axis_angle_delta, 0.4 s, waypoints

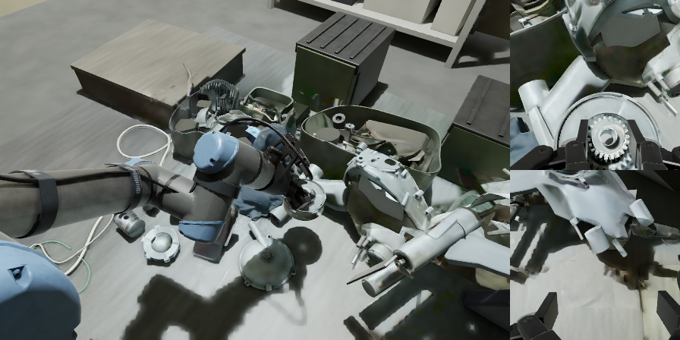R 379 -386 412, 47 2 -88, 4 -100 0, 88. L 590 186 194, 61 -35 -71, -53 -85 -3, 36. Camera 136 0 822, 52 39 -76, 60 -80 1

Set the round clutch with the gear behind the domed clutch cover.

left position: 0.0 -4.5 -11.5; rotation: 0.19 0.89 0.41 5.4; gripper: 0.0
